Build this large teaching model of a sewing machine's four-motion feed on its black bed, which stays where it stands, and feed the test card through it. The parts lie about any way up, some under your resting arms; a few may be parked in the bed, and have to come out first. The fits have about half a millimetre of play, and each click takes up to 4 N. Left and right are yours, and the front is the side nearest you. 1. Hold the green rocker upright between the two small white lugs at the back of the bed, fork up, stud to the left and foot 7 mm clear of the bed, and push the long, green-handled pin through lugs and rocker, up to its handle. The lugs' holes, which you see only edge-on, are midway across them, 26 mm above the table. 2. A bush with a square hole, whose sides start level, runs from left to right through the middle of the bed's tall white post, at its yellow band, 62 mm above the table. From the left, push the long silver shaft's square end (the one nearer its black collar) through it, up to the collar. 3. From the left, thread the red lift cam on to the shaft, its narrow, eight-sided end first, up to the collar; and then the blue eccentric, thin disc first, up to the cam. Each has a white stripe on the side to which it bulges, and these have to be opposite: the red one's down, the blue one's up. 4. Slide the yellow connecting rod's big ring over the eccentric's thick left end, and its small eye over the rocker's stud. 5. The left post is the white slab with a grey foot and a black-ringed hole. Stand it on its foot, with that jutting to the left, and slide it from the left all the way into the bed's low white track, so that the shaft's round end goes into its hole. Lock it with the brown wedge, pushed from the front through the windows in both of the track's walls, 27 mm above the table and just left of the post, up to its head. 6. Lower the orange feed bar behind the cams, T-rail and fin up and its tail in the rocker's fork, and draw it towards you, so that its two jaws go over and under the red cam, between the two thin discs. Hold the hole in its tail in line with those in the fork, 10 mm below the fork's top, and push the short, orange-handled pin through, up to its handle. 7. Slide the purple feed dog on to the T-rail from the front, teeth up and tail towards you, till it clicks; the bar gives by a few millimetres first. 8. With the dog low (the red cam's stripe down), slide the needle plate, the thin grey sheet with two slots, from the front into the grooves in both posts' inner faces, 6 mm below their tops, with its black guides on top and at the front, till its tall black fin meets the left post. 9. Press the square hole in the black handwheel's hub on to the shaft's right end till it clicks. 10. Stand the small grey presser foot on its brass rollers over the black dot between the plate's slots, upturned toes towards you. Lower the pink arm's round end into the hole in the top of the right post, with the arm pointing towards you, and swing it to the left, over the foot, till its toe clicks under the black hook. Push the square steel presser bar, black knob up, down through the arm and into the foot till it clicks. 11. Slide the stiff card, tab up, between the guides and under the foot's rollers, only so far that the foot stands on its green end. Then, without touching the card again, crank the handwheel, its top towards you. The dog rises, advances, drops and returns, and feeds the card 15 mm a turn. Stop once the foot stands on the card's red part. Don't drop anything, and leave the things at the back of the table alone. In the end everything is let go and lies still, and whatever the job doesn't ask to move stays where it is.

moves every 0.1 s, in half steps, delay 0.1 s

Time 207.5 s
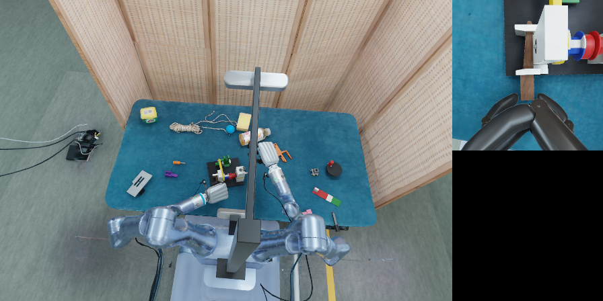C562 R527755386408534518494442581020e597750277 L493808359500596527599495516024e404738298

L498494498
hold
hold
hold
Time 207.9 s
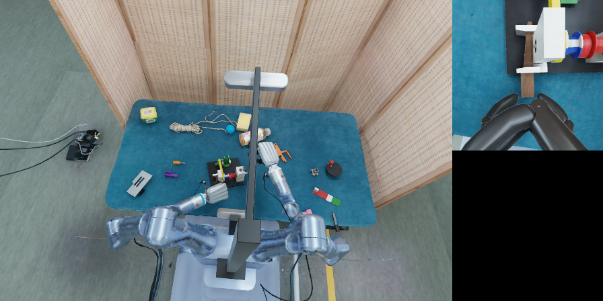C562 R527755386408534518494442581020e596751277 L493807358500596527599495516024e403737297

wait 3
R515520511499502482540 L477486508499490492500
R530538522497504466540 L453474516499482484500
R545552533495506456522 L426460526498474476500
R553562538494508446507e572454575 L408454529498468470500
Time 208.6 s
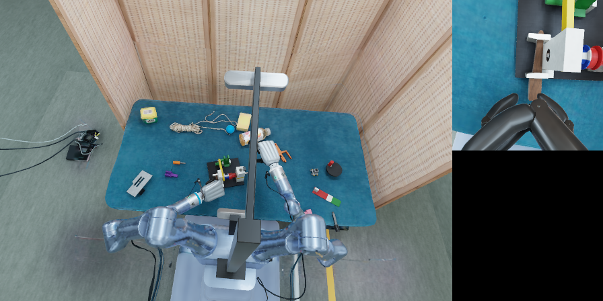C562 R532761389417552520484444581056e595751278 L486803360506596526596487525024e402734293

R555566540490510443500e622414623 L398448532498466468500
R570584545487512431500e590414632 L398446532498466468500
R568580547489510437500 L400446534498466468500e494480448
R562572545491508436500 L402450531498466470500e500486446
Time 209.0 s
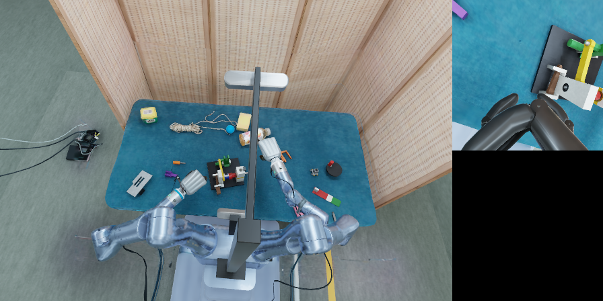C562 R545778399455587521465462586058e606740298 L464790368526593527578464551024e398728285

R560570546493510436500 L414456527500470476500
R559570544493510436500 L428460524498474478500
R557574544493508436500 L441468518499480482500
R555574544493508438500 L453474516499484484500
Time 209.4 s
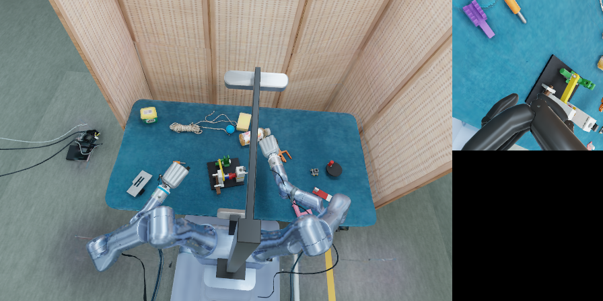C562 R557791408497598518458482589058e602737313 L450783372534589531562454563024e397725278

R547572537496506448500 L467484511499488490500
R538570531497504456500 L474488506500492494500
R528560522498502470500e442510528 L490494503
R513550513499500484500e451508522 L498498502e503504492
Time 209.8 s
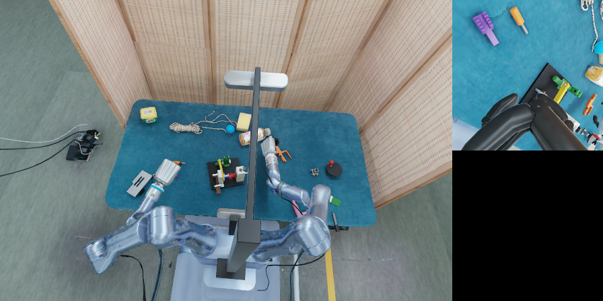C562 R568806415532594514460500592058e589739321 L444780374537587533554450568024e397724276

R509534507499498492500 L502500500e505504492
R504526504
R502512502
hold
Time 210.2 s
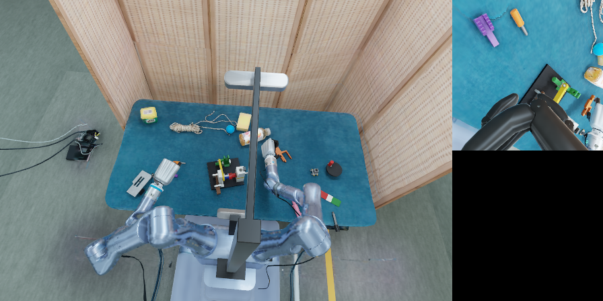C562 R570813416536592513460503592059e583741324 L443779374538586534553450568024e398724276

hold
hold
hold
hold
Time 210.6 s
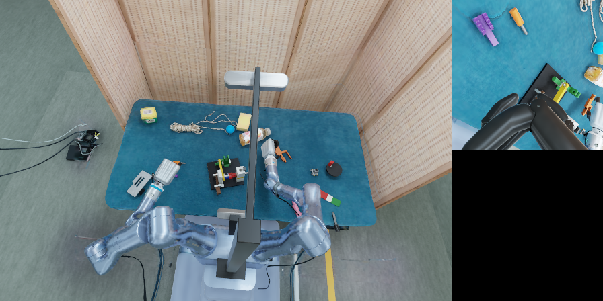C562 R570813416537592513460503591059e583741324 L444779374538586533554450568024e398725276

hold
R502506502
R504512502
R504510502
R502508502
R504510502
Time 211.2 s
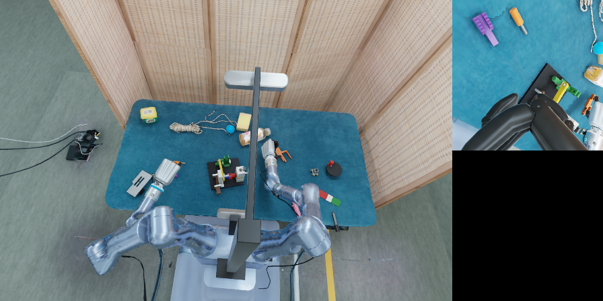C562 R571815417537592514459503591059e582741323 L444779374538586533554450568024e398725276

R504512502
R504512502e485498509
R504512502e483498509
R506508504
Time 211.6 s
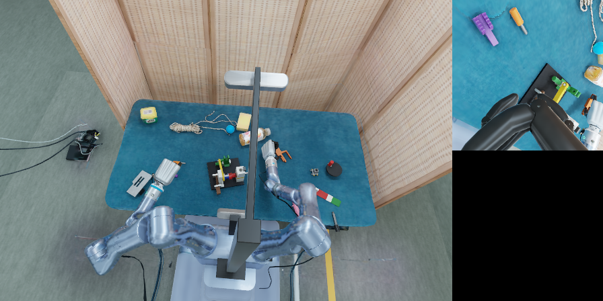C562 R571818417536592513459503591059e580742324 L444779374538586533554450568025e398725276

R508510503
R504514502
R504512502
R502508502
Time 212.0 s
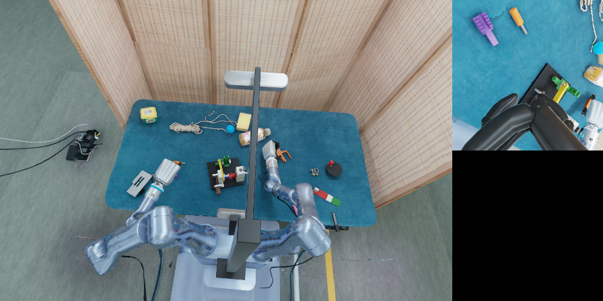C562 R573820417537592513460503591059e577742324 L444779374538586533554450568025e398725276

R504508502
R502506502
R500504500
R500504498500500500460
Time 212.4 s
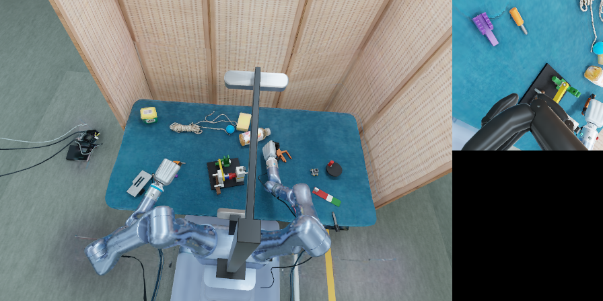C562 R573821418537592514459502591059e575743324 L444779374538586533554450568025e398725276

R500504498500500500460
R500502498500502500460
R500502498498502500460
R500502500498500500460
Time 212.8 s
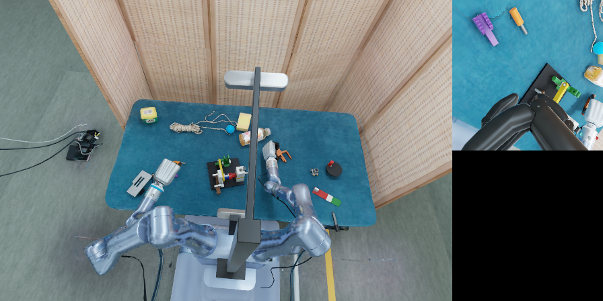C562 R573821418537592514460503591049e575743324 L444779374538586533554450568025e398725276

hold
hold
hold
hold
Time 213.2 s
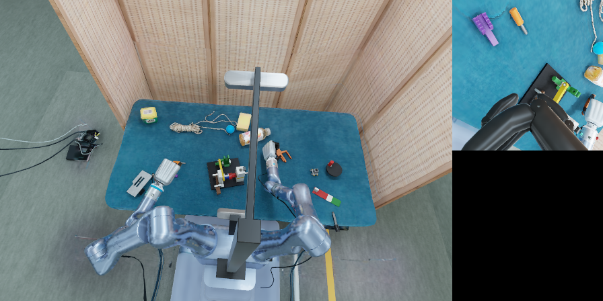C562 R573821418537592514460503591049e576743324 L444779374538586533554450568025e398725276

R498478498
R498452498500500502490
R480422504502506524490
R462410503499512540490
R438412501496512552490
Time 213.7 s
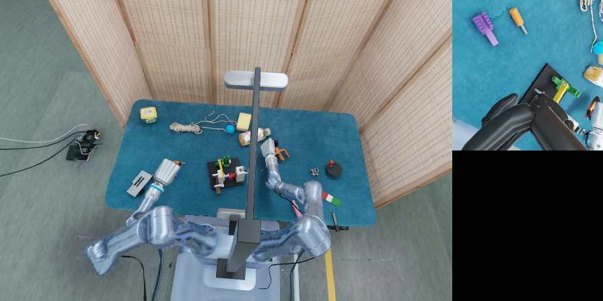C562 R567811417527596512459500591049e586738325 L444779374538586533554450568025e398725276

R428422499495512561490
R423430496493510561490
R419440490491508561490e523470506
R415446486489508561490e516476505
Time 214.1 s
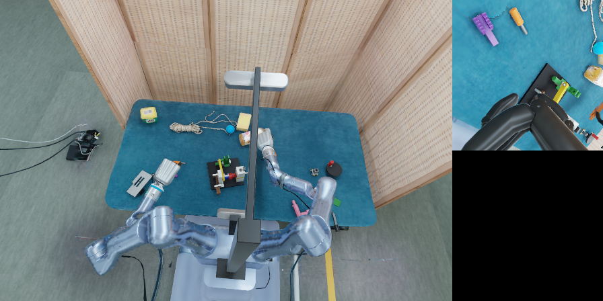C562 R550796415483598506468489594049e594731326 L444779374538586533554450568025e398725276

R413448485488504559490
R406452477487502561490
R410460471482502559490
R407468465480500558490
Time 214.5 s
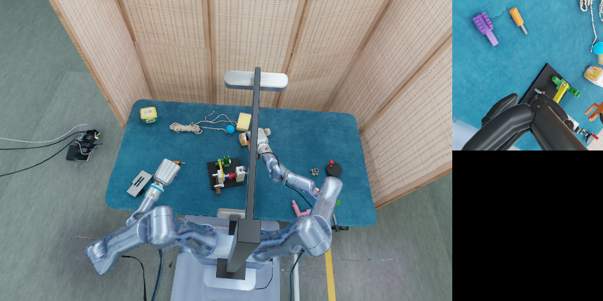C562 R528786410437578496477487597049e596730325 L444779374538586533554450568025e398725276

R407476459480496556490
R419484462484496547490
R429488467485498541490
R446502476488498533490e487524487
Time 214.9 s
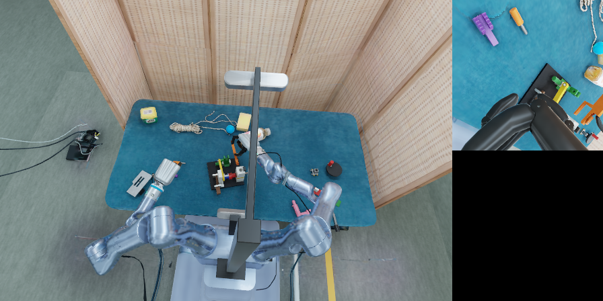C562 R511782402416552486478492597049e595734322 L444779374538586533554450568025e398725276

R463516483492498525490e487524487
R485524493497498508490
R498522498
R504512504
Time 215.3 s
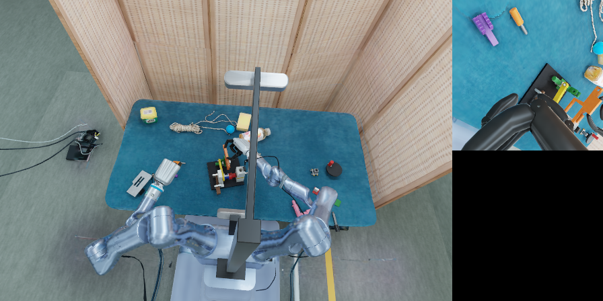C562 R504785399409538482478494597049e593739320 L444779374538586533554450568025e398725276

R504502504
R504498504
R504498504
R504498506
R504498506
R504498504
hold
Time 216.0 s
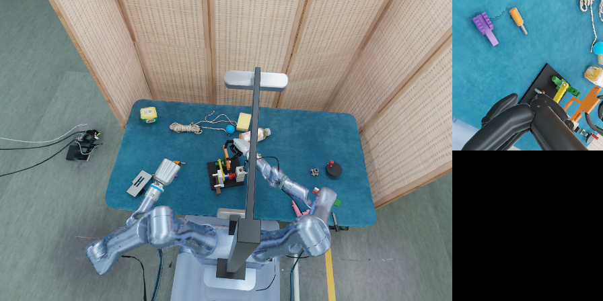C562 R504786399409538482478494597049e592740319 L444779374538586533554450568025e398725276

hold
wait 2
R500506500500502498490
R500512500502504496490
R498512500
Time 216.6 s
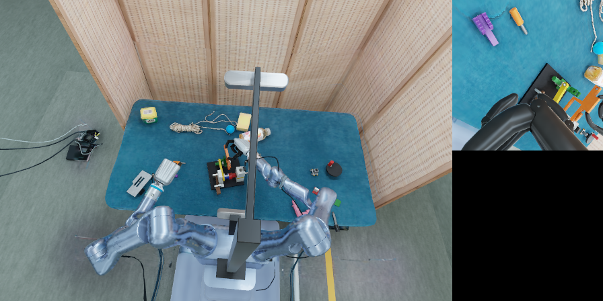C562 R504787400410540484479494598049e592740319 L444779374538586533554450568025e398725276

R500514500
R502516500
R500516498
R500514498
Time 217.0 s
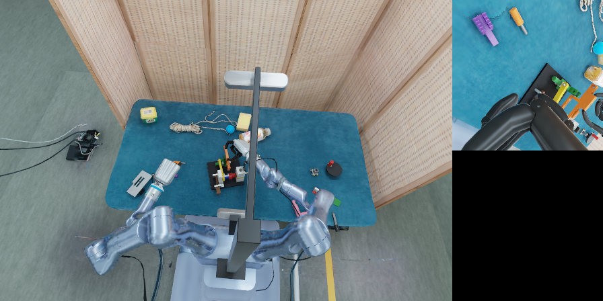C562 R504790400410540484480493598049e590742318 L444779374538586533554450568025e398725276

R500514500e498498502
R500510500e500496506
R500508498
R500508498
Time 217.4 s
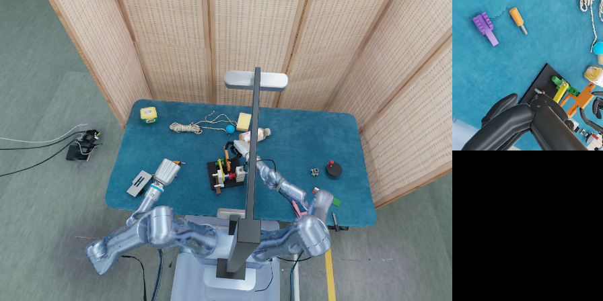C562 R505791400410540485480493598049e590742318 L444779374538586533554450568025e398725276

R500508498
R500508498
R500508498
R500508498
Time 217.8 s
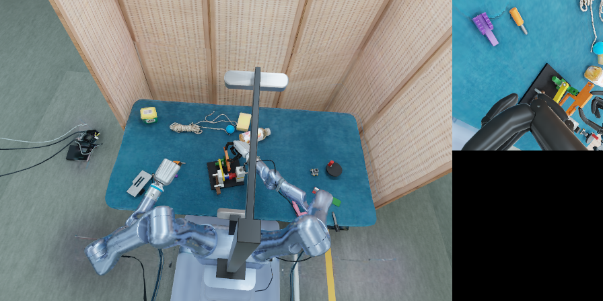C562 R505792400410541484480493598049e589743318 L444779374538586533554450568025e398725276

R500506498e501494508
R500510500e500496506
R502516500
R498516498
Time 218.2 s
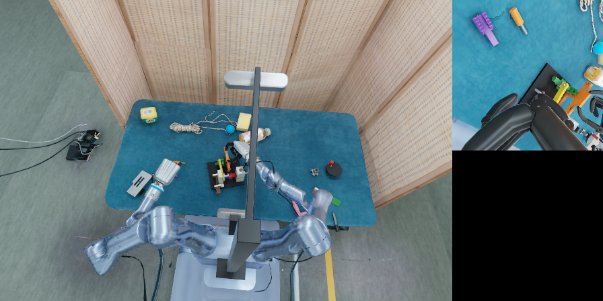C562 R505794400410541484480493598049e589743318 L444779374538586533554450568025e398725276

R498512498
R500510500
R500508498
R500508498
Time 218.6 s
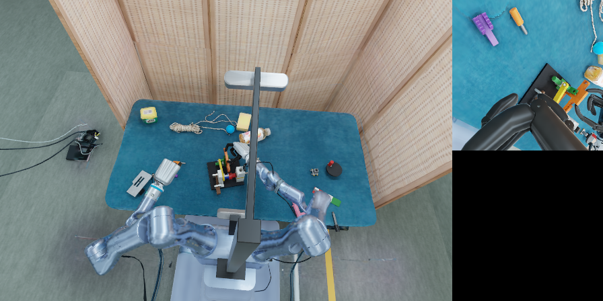C562 R504796400410541484480493598049e588744317 L444779374538586533554450568025e398725276

R500506498e503492508
R500504498e503490510
R502506500
R502504500
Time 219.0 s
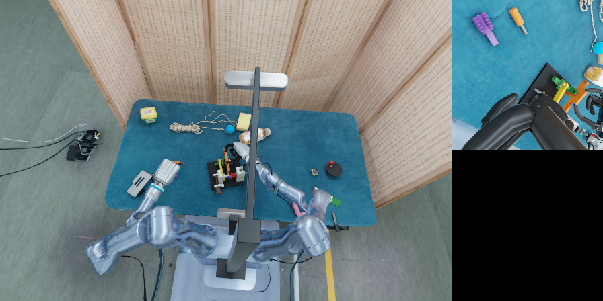C562 R504796400410540484480493598049e588743318 L444779374538586533554450568025e398725276

hold
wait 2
R500500496
R501500492500502500490
R501500492
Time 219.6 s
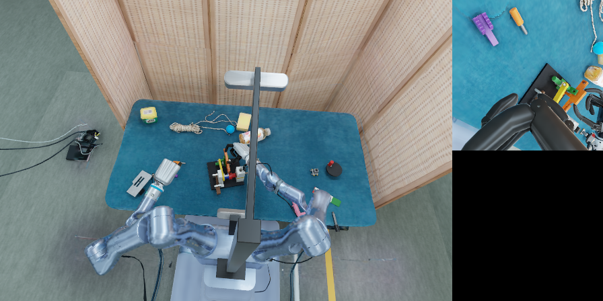C562 R504797399410540484480493598049e588743318 L444779374538586533554450568025e398725276

R504502494
R502502494e507492508
R502502496e507490510
R502500498
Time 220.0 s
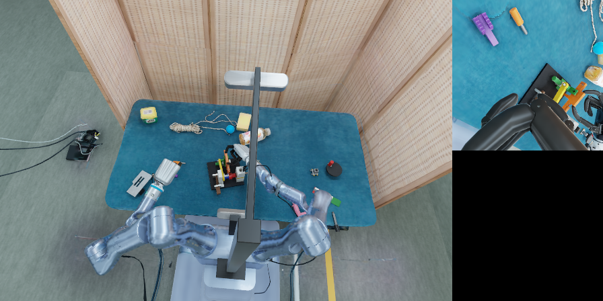C562 R505797398410540485481494598049e589743317 L444779374538586533554450568025e398725276

R500498496
R502500496
R504502496
R502500494
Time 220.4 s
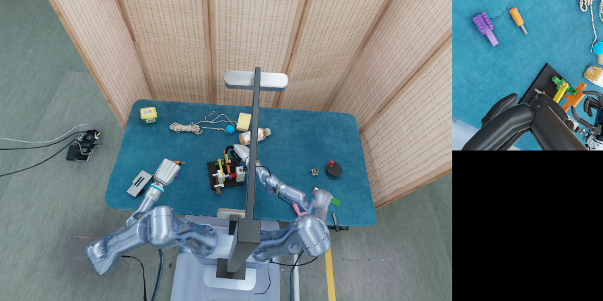C562 R505797397410540485481494598049e590742318 L444779374538586533554450568025e398725276

R502500494
R502502496
R502502496e505490508
R502500494e507488510
